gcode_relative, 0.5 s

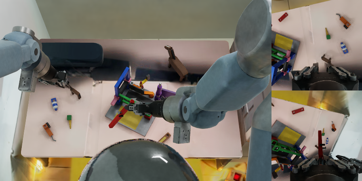R 423 -16 221, 39 61 -69, -17 78 60, 12. L 547 184 165, 9 -25 -96, 27 94 -21, 18. Camera 5 8 1215, 43 -5 -90, -11 -99 0

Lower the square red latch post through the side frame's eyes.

T1 G91 G1 X13.8 Y-30.3 Z-3.9 A-11.4 B-8.3 C15.4 S0.0
T2 G91 G1 X0.0 Y0.0 Z0.0 A0.0 B0.0 C0.0 S19.3
